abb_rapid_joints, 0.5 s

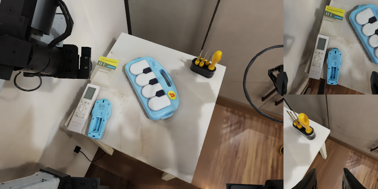R joints 4 62 66 -50 -2 -4, 304 -286 255, 68 8 -72, 13 -99 2, 31. L joints -17 78 98 -83 -7 -14, 277 248 307, 47 -1 -88, -2 -100 1, 98. Camera 14 52 709, 43 4 -90, 4 -100 -2
T_ROB_R: MoveAbsJ [3.6,62.0,65.8,-50.1,-1.9,-3.8], vmax, fine, tool0;
T_ROB_R: g_MoveTo 30.9;
T_ROB_L: MoveAbsJ [-16.6,78.0,98.4,-83.4,-6.8,-14.0], vmax, fine, tool0;
T_ROB_L: g_MoveTo 98.2;

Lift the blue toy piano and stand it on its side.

T_ROB_R: MoveAbsJ [16.3,74.5,71.9,-50.8,6.0,4.0], vmax, fine, tool0;
T_ROB_R: g_MoveTo 30.0;
